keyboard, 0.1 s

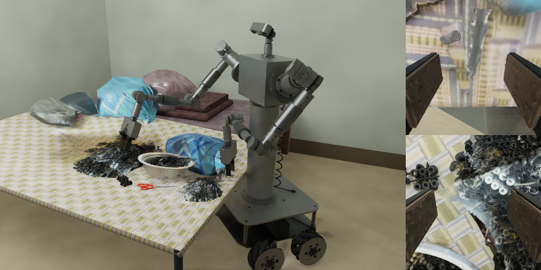R -442 751 1860, -34 92 -21, -54 0 84, 61. L 153 871 1799, 10 99 0, 39 -4 92, 52. Camera 902, 0 34 94, 100 0 0

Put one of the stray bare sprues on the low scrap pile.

R> x1 L> d2 f1 w1 x8
